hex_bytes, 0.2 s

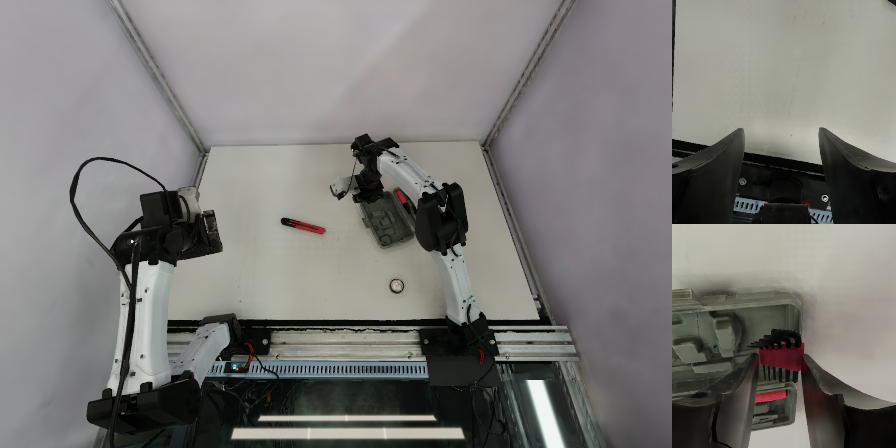R 91 786 568, -20 98 9, -33 -15 93, 34. L -342 643 318, -11 82 56, 98 0 20, 60. Camera 851, -2 86 51, 100 3 0

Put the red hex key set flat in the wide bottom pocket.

8018067FE7FB807806FFF80080080080080080050D
